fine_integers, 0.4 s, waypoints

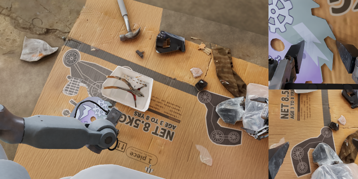R 426 -282 262, 24 60 -76, 97 -12 21, 100. L 302 188 15, 26 9 -96, -27 -95 -16, 51. Camera 97 22 1197, 32 9 -94, 26 -97 0
42648,-28206,26169,-19533,-18667,-9034,10019,30242,18846,1498,-29627,4398,-3666,5083

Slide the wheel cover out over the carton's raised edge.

42674,-28141,26140,-19550,-18661,-9050,10136,30494,20847,1519,-29604,4606,-3669,5037
